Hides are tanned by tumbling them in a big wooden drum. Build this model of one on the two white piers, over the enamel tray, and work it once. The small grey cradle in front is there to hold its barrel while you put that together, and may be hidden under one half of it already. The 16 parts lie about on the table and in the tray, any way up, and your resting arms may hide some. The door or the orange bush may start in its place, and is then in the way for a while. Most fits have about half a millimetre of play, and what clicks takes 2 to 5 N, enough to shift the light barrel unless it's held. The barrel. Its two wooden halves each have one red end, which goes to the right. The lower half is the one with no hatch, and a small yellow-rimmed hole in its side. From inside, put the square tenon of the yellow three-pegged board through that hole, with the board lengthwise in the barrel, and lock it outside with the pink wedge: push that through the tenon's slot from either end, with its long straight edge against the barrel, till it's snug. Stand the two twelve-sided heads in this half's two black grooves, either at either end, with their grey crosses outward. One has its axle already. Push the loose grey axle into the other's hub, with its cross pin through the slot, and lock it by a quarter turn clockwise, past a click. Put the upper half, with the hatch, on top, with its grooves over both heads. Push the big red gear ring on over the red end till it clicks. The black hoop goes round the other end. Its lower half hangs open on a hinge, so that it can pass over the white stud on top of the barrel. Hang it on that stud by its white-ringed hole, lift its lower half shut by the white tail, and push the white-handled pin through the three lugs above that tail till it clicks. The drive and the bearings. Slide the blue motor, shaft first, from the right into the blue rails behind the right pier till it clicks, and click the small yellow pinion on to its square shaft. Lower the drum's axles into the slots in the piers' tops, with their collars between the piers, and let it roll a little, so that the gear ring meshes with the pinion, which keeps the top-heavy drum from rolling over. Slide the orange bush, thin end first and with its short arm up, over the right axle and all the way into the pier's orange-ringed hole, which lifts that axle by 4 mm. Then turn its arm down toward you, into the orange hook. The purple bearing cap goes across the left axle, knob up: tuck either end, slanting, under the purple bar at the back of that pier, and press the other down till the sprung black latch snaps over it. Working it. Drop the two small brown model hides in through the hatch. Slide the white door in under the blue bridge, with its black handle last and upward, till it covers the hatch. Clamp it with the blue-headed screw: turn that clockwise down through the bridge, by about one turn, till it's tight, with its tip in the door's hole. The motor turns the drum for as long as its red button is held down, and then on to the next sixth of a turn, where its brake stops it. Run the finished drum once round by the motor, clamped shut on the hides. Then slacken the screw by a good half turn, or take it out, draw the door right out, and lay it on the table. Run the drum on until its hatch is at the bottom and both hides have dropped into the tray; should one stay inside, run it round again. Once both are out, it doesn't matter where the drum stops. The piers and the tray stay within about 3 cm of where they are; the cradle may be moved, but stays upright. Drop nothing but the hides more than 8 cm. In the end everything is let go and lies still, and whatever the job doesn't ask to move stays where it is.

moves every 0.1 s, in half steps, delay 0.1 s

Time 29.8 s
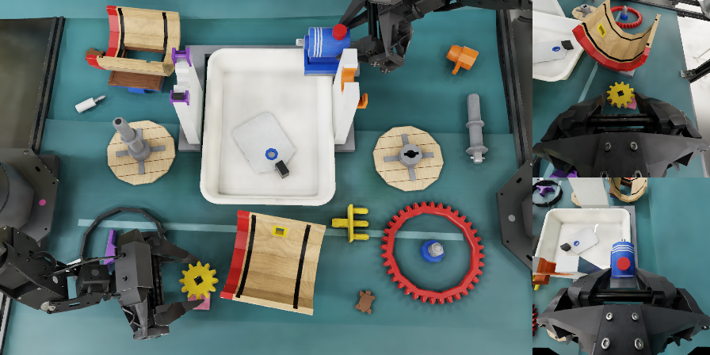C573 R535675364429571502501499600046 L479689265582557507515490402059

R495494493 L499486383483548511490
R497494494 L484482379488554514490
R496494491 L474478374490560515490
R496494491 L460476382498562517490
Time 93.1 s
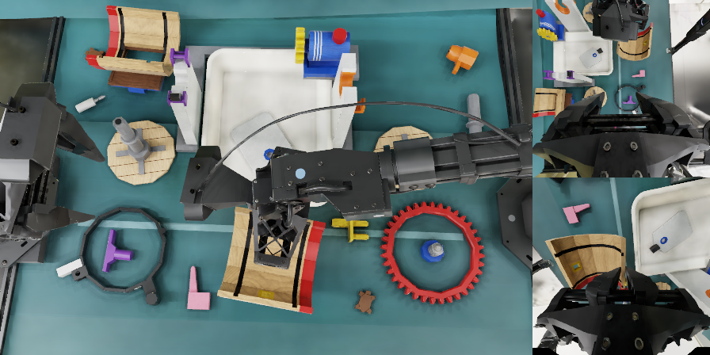C573 R509670288497600504518497598008 L454637291557582497495500400067

R505526496501500494493
R505526496501500494493
R503520495
R502512496
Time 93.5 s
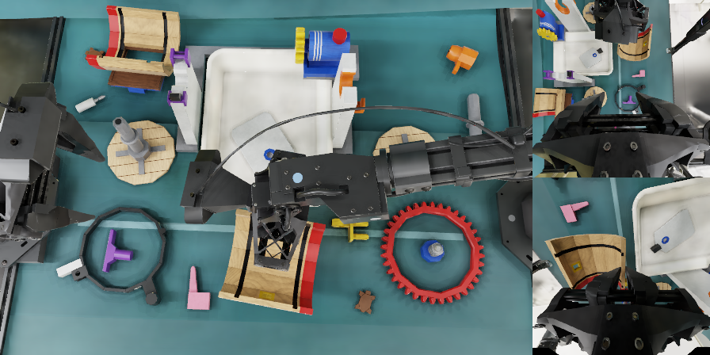C573 R509672287498600504518496598008 L454637291557582497495500400067

R501506498
hold
hold
hold
R500500500500500500518
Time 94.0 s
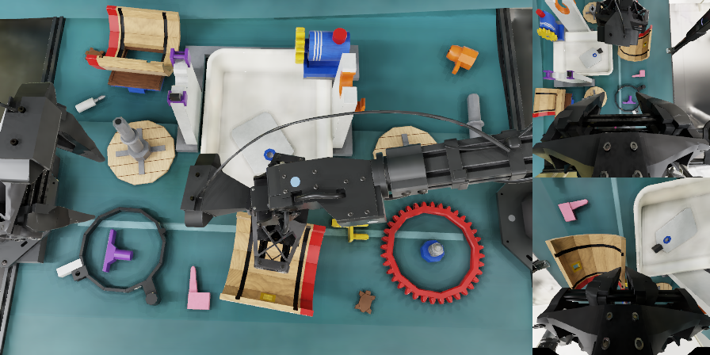C573 R510673287499600505518496598008 L454637291557582497495500400067

R500502500498500499518
R500500500500500500513
hold
hold
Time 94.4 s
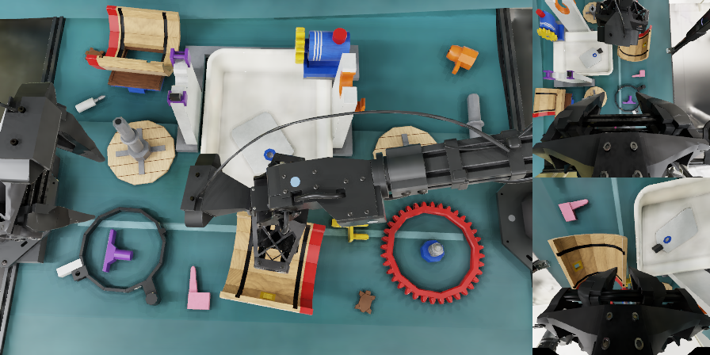C573 R510674287499600504518496598024 L454637291557582497495500400067

hold
hold
R501474498 L542508528504486489460
R501448498 L582518554508472477460
R514428487494492519540 L607530575511468467472
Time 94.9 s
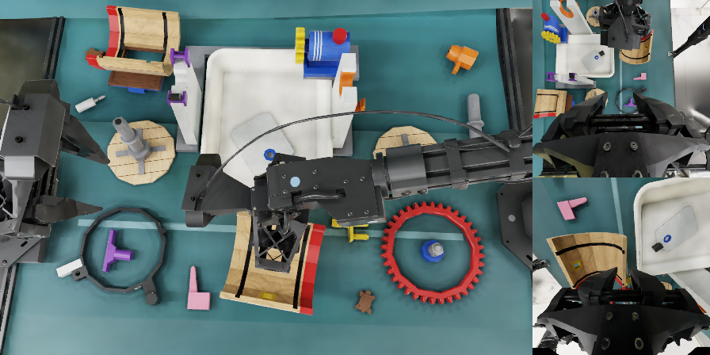C573 R510673287501600504518495598024 L458638293561579501500501400045

R531414476487486541540 L612534578511472463491
R553420470483480555530 L604538569509482464500
R567438470483480559511 L595542559506492464500
R568482476488484555500 L580550537500504468500
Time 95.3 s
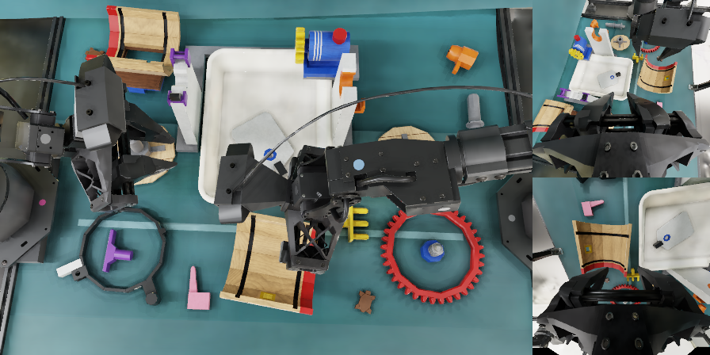C573 R517662283481598497510505599066 L477644305575565516517504402027

R565518481490488552500 L568554522494510469500
R564554492496494544500 L548562499481518476500
R562570500499498538500 L535568483475524479500
R570576514503502536500 L513574464467532489500
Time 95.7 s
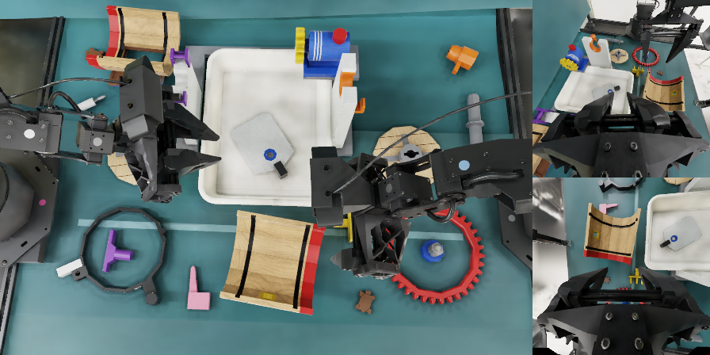C573 R529666281454588490500511599068 L489654309585552507512494401027

R577574522508504534500 L497572452463534493500
R588566535514508533500 L477566442455534498500
R598562542518508533500 L465560435451534502500
R567560535516506525500 L479552438456528505500
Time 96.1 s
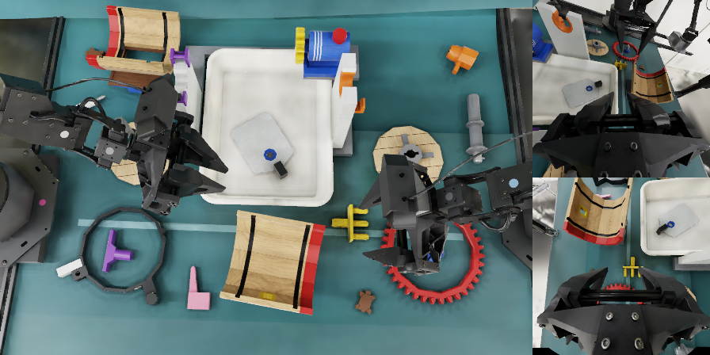C573 R543679285437577495501507600068 L489667301585547478493469405027

R534560533514508517500 L496546441465520506500
R513542521508508507500 L502526460480512503500
R509524509 L504504480491504500500
R508514502 L505492491
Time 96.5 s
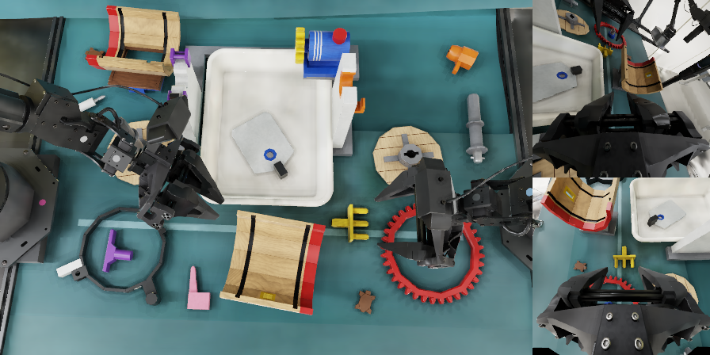C573 R549686290428570502504501600068 L487676293580545461485451414027

R507514499 L505488496
R506512501 L504490493
R504508500 L506488494
R502504501 L503490495
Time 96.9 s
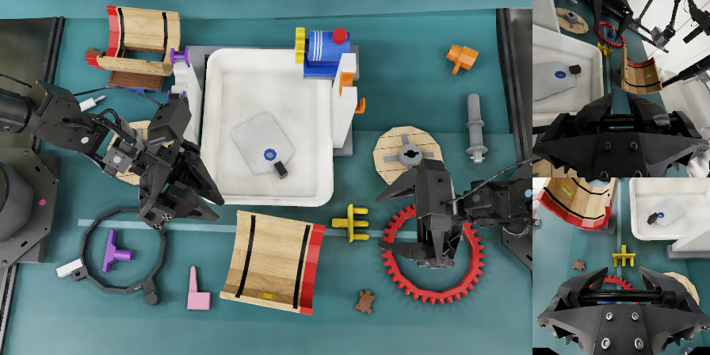C573 R550687290429570503504500600068 L487676293580545461486451414027

L503490499
L503492499
L500496500
hold
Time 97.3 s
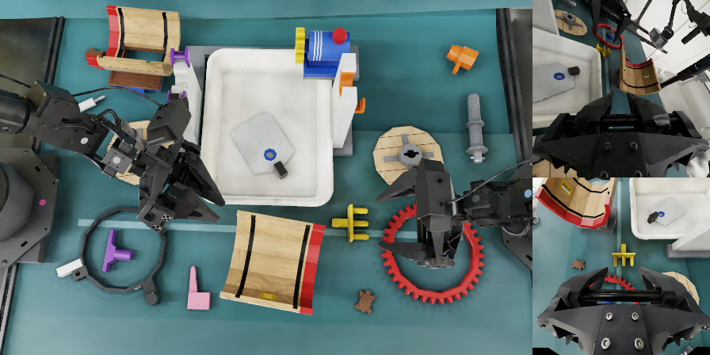C573 R550688290429571503504500600068 L487675292581544460485451414027

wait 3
R487512502 L516508493498502499500
R477522504 L526514487
R469522503 L530520482497502501500
R466514504 L527518485
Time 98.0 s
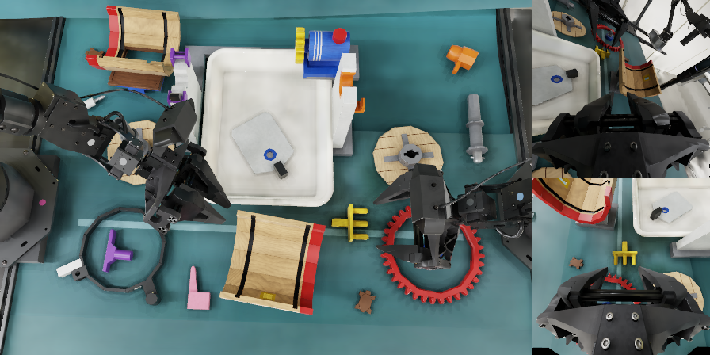C573 R549691290431572502503499600068 L490675291581543460484450415027

R474506506 L519512490
R476504507 L515512494
R477502505 L513514493
R477502505 L514514492
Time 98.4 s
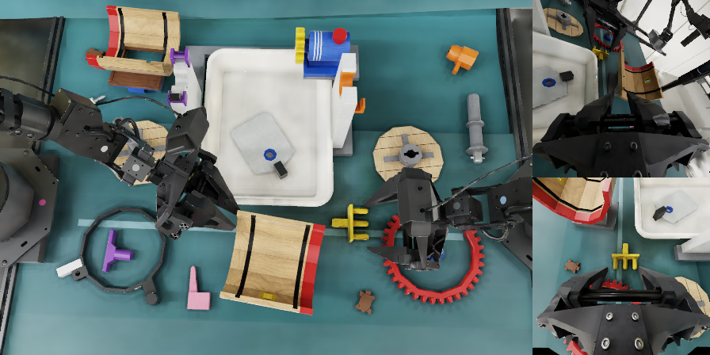C573 R546694290431572502502499600068 L494677289581543459484449416027

R477502505 L514512492
R476502507 L513512493
R477500505 L512512495
R483498506 L508510498
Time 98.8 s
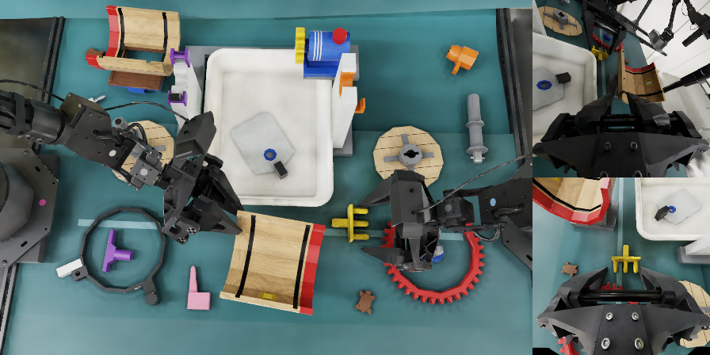C573 R544696290431572502502499600068 L496678288581543459484449416027

R485494506 L504508497
R490494506 L500506500
R492494507 L498506499
R492494507 L499506497
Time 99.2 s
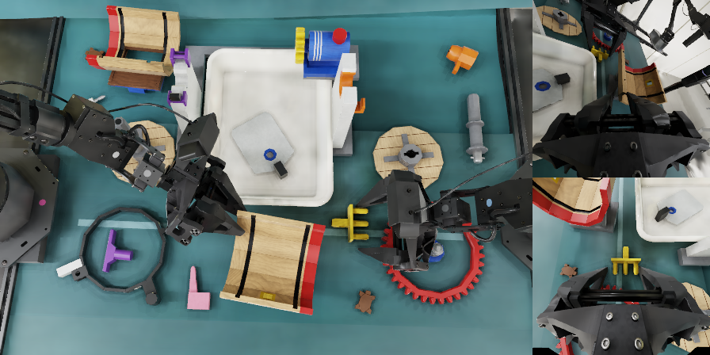C573 R543697290430571502502499600068 L497679288581543459484449416027

R490494506 L499506497
R491494504
R495496502
R497496501502500501472 L499500502500500500473
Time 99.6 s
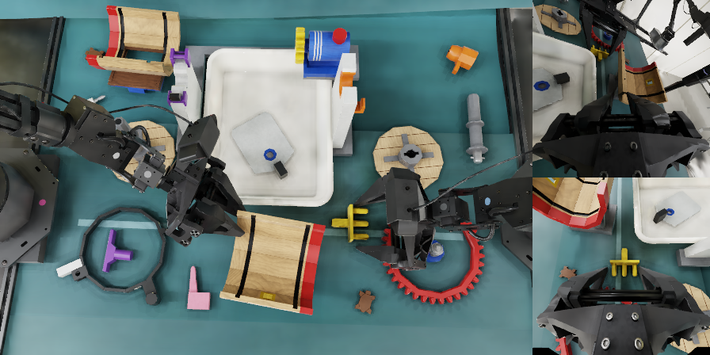C573 R542696290430571503503500600068 L497679288580543459484449415027

R500498500502500501472 L501500503500500500473
R498498499502500501484 L501500503500500500486
R498498499500498500490 L501500503500500500493
R499498497500498500490 L500500500498500499493
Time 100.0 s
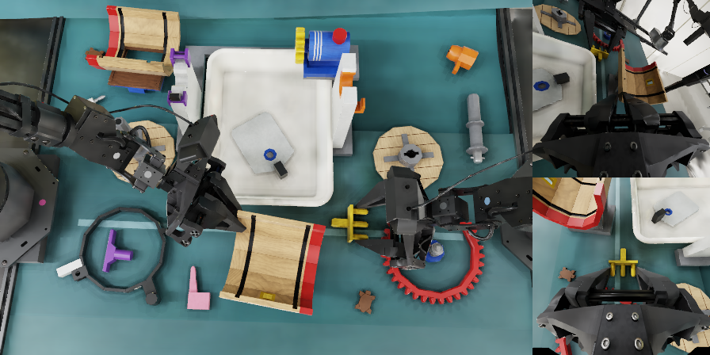C573 R542696291430571503504499600052 L497679287580543459484449415008

R498498499500500500490 L500500500498500499493
hold
hold
hold
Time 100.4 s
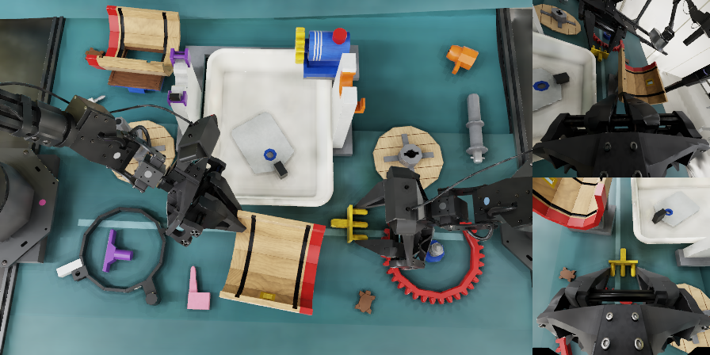C573 R542696291430571503504500600052 L497679287580543459484449416008

hold
R498470499501498503490
R496440500
R476410498500500516490
R457394499498502529490
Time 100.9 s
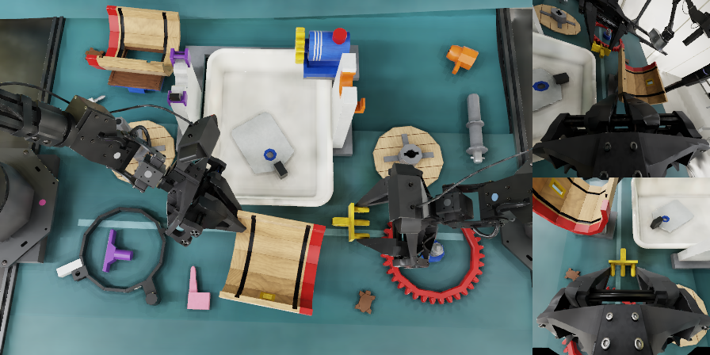C573 R541690291428570503503499600052 L497679287580543458483449416008

R452390496498502533490
R455392495498500533490
R460384494497498535490
R460374494497498539490
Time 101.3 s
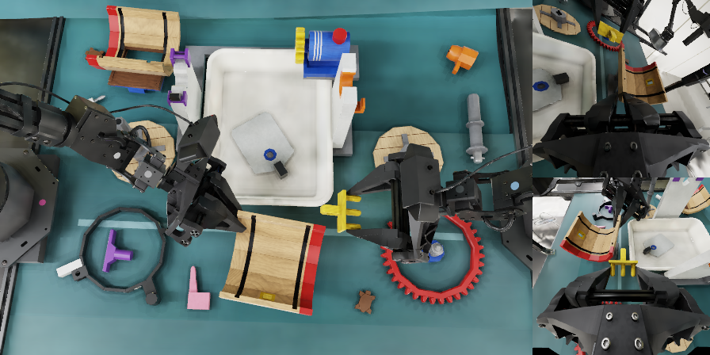C573 R534671290417555503504500600052 L497679287580543458483449416008

R459362496502498538490
R457358495506496535490
R448416487517486507490
R436476479528476479490
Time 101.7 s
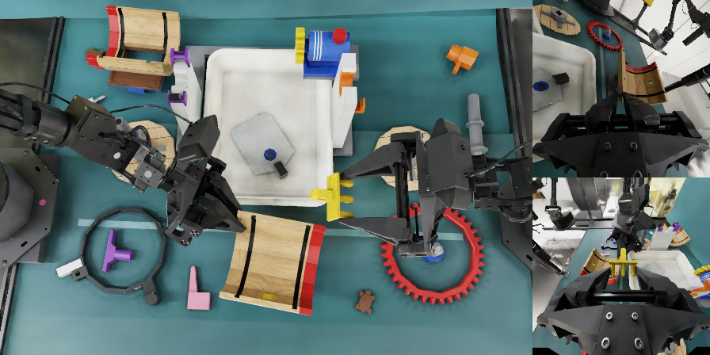C573 R528649290407538502501498600052 L497679287580542458483449416008

R434522475536470460490
R436536479536468456490
R444540478533464457490
R448540478530462457490
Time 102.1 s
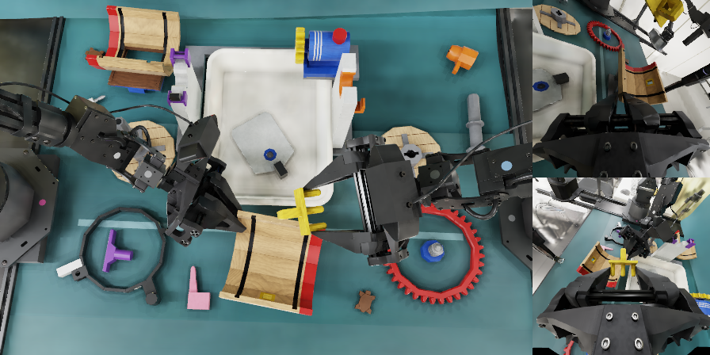C573 R518651285418557495479478595052 L497679287580542458483449416008

R455540478525460459490
R460538478522458460490
R465536481520456461490
R471534482519456462490
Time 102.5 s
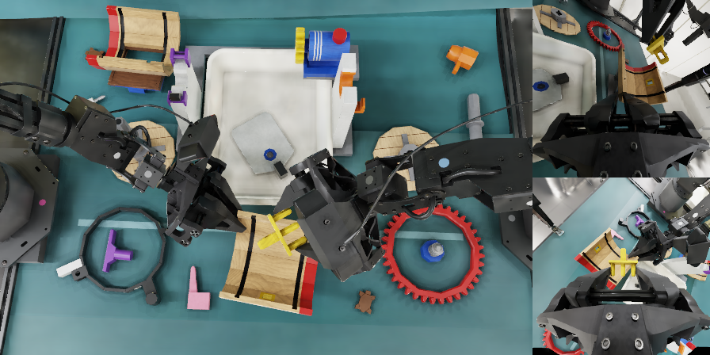C573 R511659281438577488448471580052 L497679287580542458483449416008

R476532485516454463490
R481530485513450464490
R487528486510448465490
R491526488506448464490
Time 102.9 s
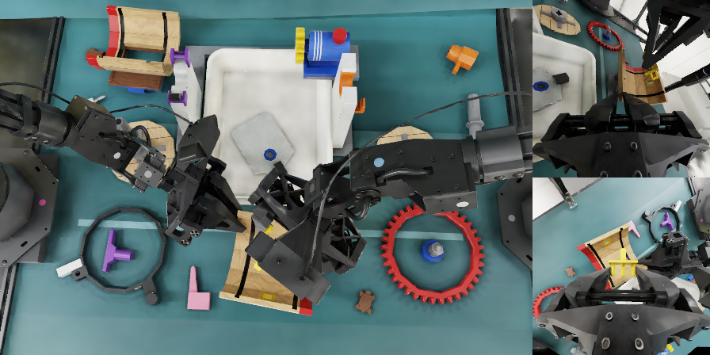C573 R508665277463591482420478555052 L497679287580542458483449416008

R494522485503448465490
R499520486500448466490
R496518477497460476490
R494520469497474485490
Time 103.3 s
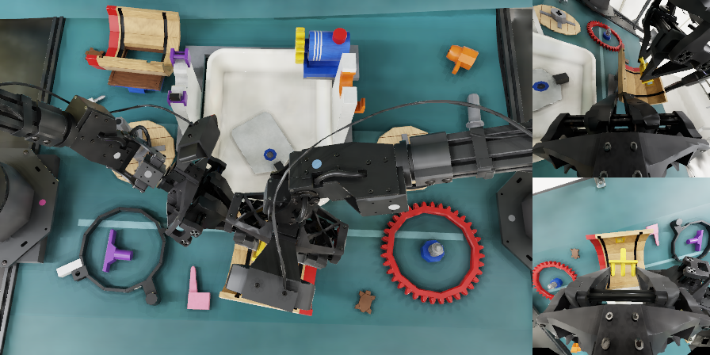C573 R508671275490597478403496525052 L497679287580542458483449416008

R493510476498488492490
R497500480497494496490
R498494487
R497492494
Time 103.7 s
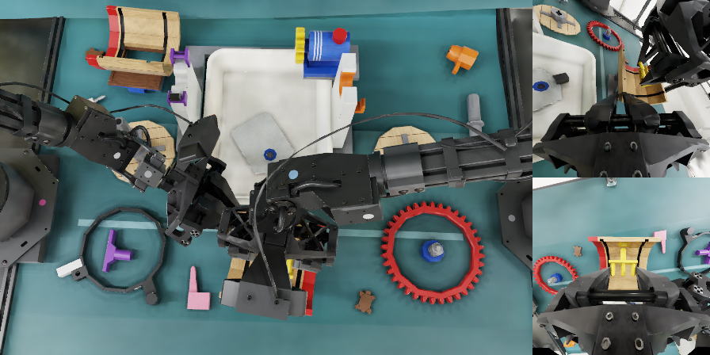C573 R507673273497597477402501517052 L497679287580542458483449416008

R497494494
R497492494
R498496495
R500498496
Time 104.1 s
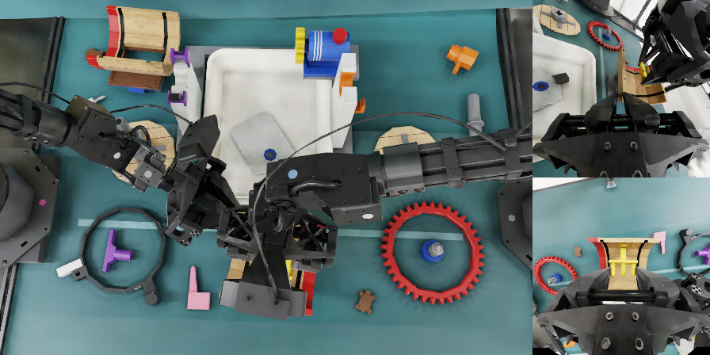C573 R507673273497597476402501517052 L497679287580542458483449416008

R499498497
R499498497
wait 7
R499500497
R499502493501502498490
R499502493
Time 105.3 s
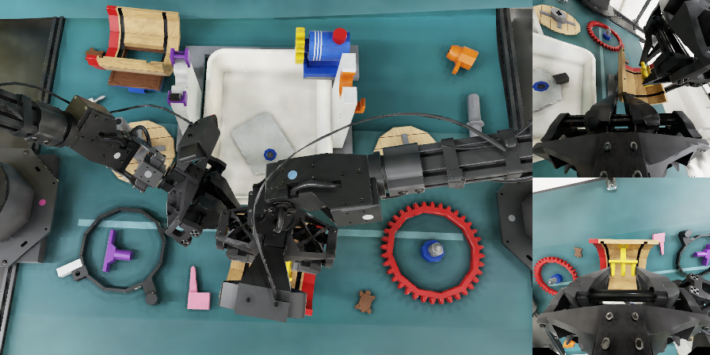C573 R507672272497597476401501517052 L497679287580542458483449416008

R500502496
hold
hold
hold
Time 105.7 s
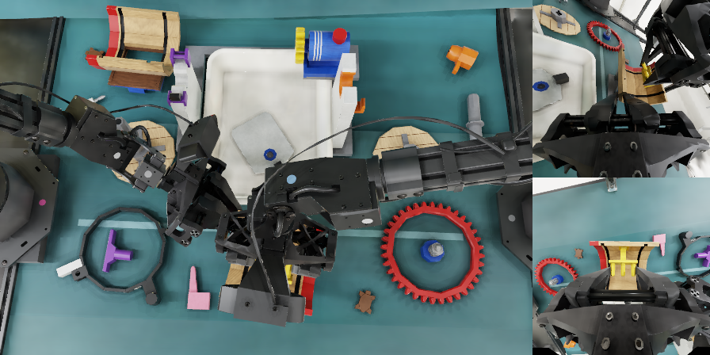C573 R507673271498597476402502517052 L497679287580542458483449416008

hold
hold
hold
hold
hold
hold
hold
hold
R498500499
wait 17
R500502500
R501504498
R499504497
R500504496
R498506495
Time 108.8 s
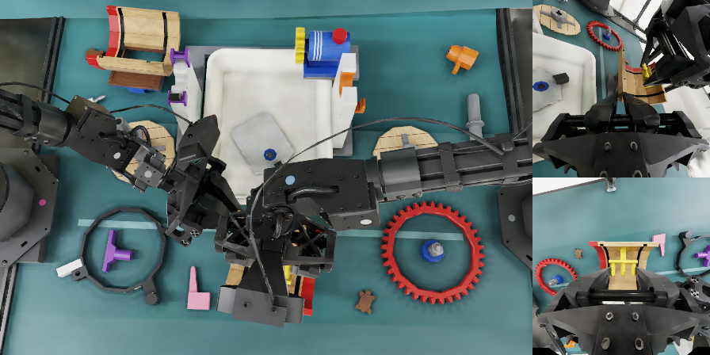C573 R507673271498597476402502518052 L497679287580542458483449416008

R499506493
R498504492
R498504495
R497504494
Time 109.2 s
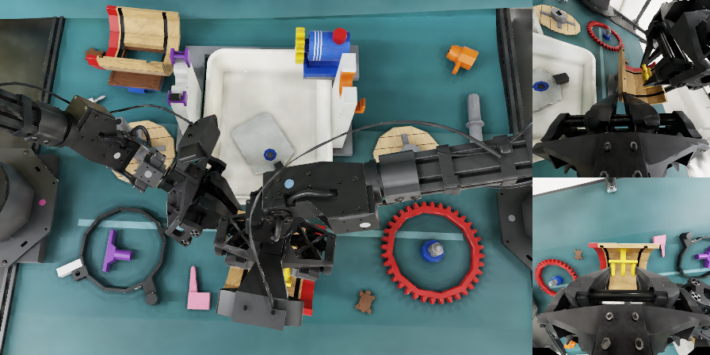C573 R507674270498597476402502517052 L497679287580542458483449416008

R499504493
R497504494
R498506492
R498504495
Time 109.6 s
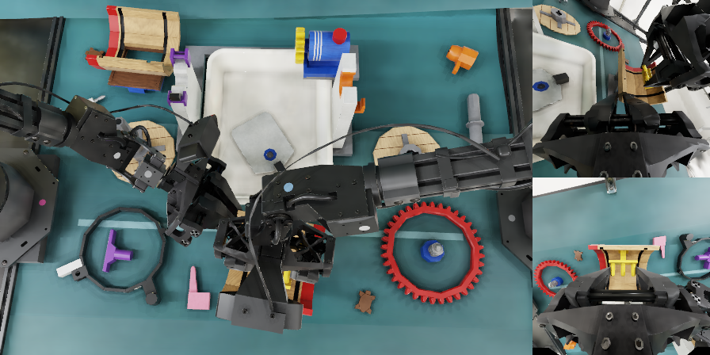C573 R506674269498597476402502517052 L497679287580542458483449416008

R499504497
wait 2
R498504495
R497508489
R498508487
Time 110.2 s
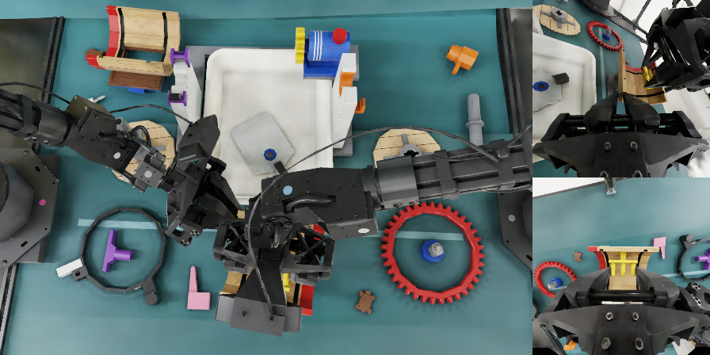C573 R506674268498597476402502518052 L497679287580542458483449416008

R498508487
R496506486
R497506489
R498508487
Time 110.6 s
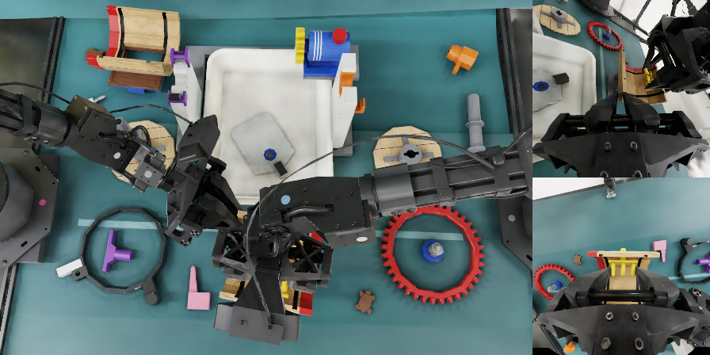C573 R506676266498597476402502518052 L497679287580542458483449416008

R496506486
R497506489
R497506489
R496508486
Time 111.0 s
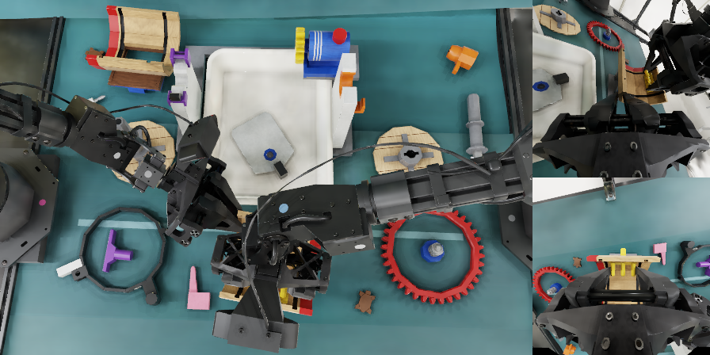C573 R505677264498597476402502518052 L497679287580542458483449416008

R497508485
R500500500
R500500500500500500490
hold
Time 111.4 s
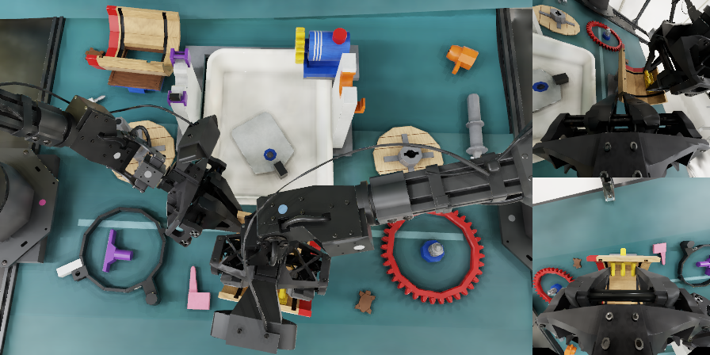C573 R505677264498597476402502519052 L497679287580542458483449416008

hold
R500502500500500500517 L499502502499500502518
R500502500500500500517 L499500502500500500518
R500500500500500500512 L500502500502500501514
hold
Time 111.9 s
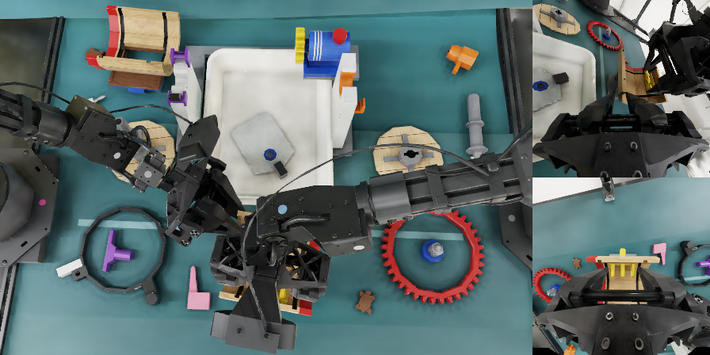C573 R505677264498597476402502519066 L497679287580543458484449416023

hold
hold
hold
R501468510502498501500 L485490506
R504440518 L473484512
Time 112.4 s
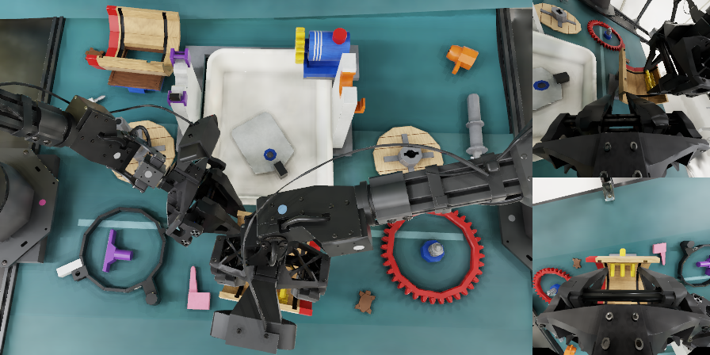C573 R505677264498597476402503518067 L496679287580543459484449416024

R507430538516482516500 L464480516
R507426558528470532500 L463484518
R511436568539460537500 L464488499497498501520
R516448566541458534500 L466492483497500501520
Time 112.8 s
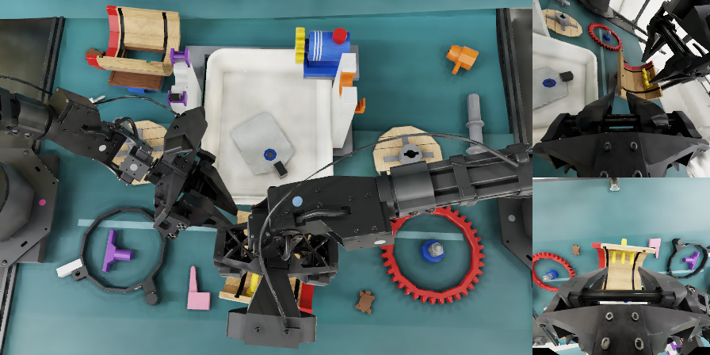C573 R506668270492599486400492505067 L492676289580543459483450415029

R519452561542456532460 L465496465499500502511
R518452554543454530460 L465500448
R520456550544452529472 L471496450520508493500
R520460547545452527492 L479492463537512486500
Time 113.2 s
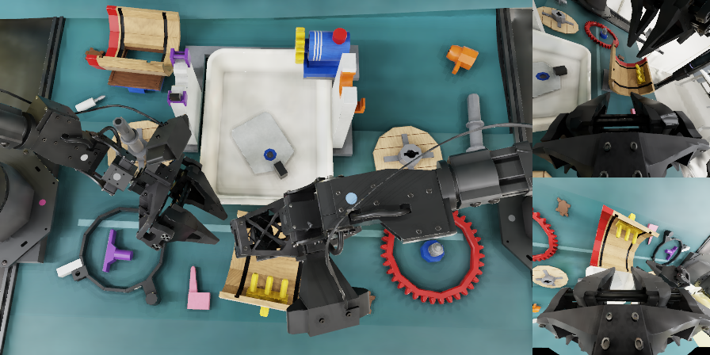C573 R508661281474596506406477474031 L487675284581542459482452414043

R518476542544452524500 L492484486551514482500
R518492537543452521500 L501482498554516482500
R519504529544448520500 L506478506555518483500
R521508521542446519500 L511474509555518483500
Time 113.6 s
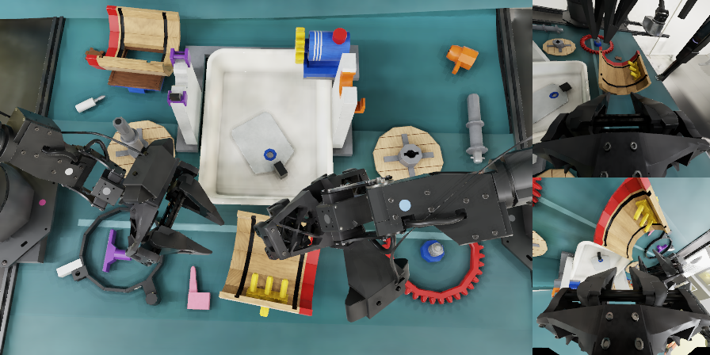C573 R510657287457588520422475442027 L486672282582545464469483407043

R525512509539444517500 L514466508558518482500
R527514501537444516500 L515466506558518482500
R529516493536442513500 L513464505558520482500
R533520486537440511500 L512464507557520484500
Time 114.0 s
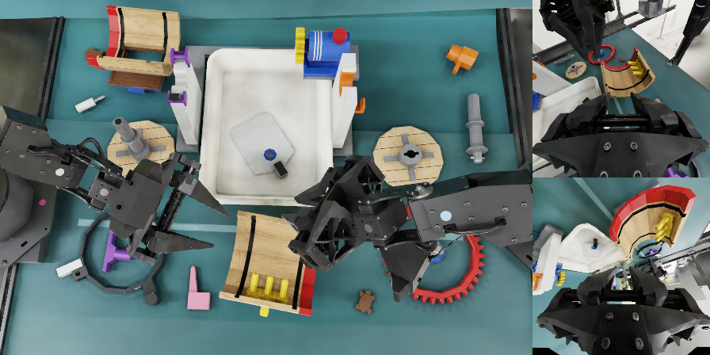C573 R514659289441578522449485416027 L488667283583547472457523412043

R519532486529448509500 L512460507557520484500
R504546489524456506500 L511460506557518484500
R499538493515472502500 L509458505558518486500
R504528502508488498500 L504458505557518488500
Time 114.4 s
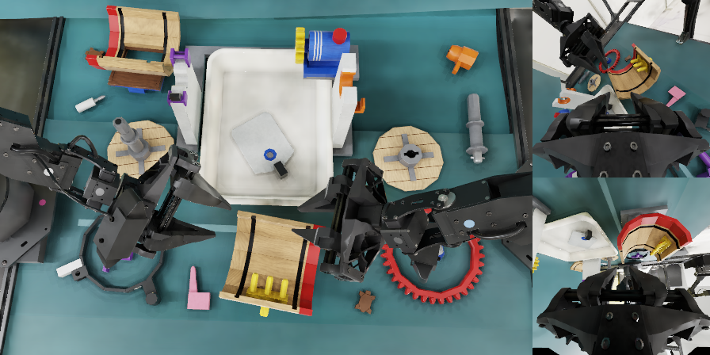C573 R516663285431571514476496403027 L489661285585548479451558435043

R507520508505498496500 L504454505556520490500
R506520510505500496500 L502454505556520490500
R506520510 L501464503558522493500
R507518508503500495500 L500476500558524498500
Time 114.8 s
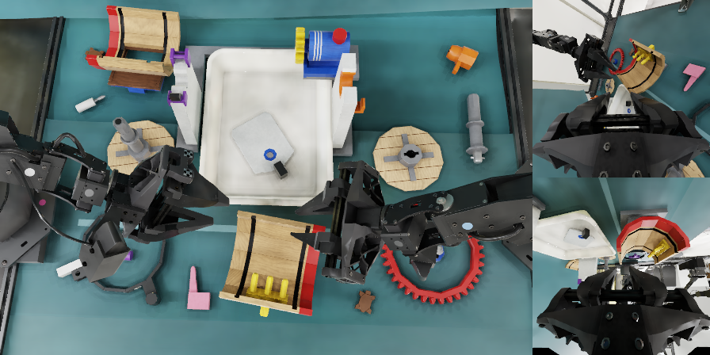C573 R515664285430570513480498402027 L489654287586549486449580468043

R505514507 L498500492555526508500
R503508506 L498520487554528514500
R503506504 L495530484549526518500
L496522486527518517500
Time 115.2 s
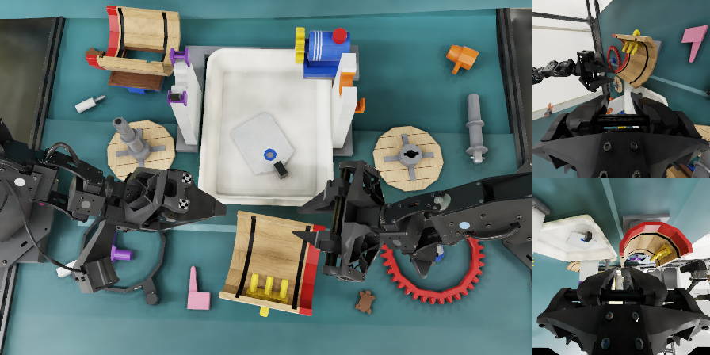C573 R516666286431571514479499402027 L488655286582556491445583510043

L495526484524518518500
L492530482530524521500
L487538474539532524500
L483538472541536525500
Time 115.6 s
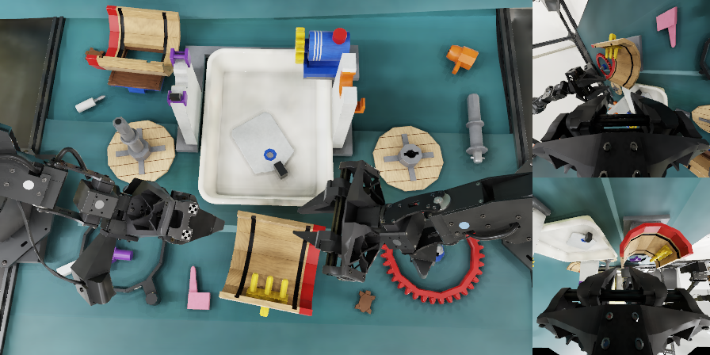C573 R516666286431571514479499402027 L486660283574567493440570538043

L481536473541538525500
L479536472538542526500
L474534472537542525500
L473532471534544526500
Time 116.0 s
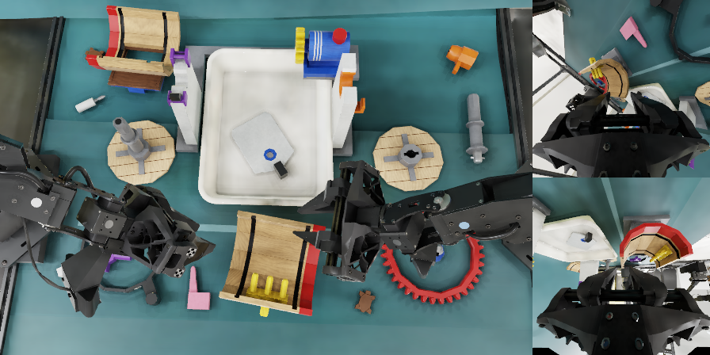C573 R516666286431571514479499402027 L482667279561579495445547569043

L470532472534546526500
L468530471531546526500
L465528472530548528500
L464528471527550529500
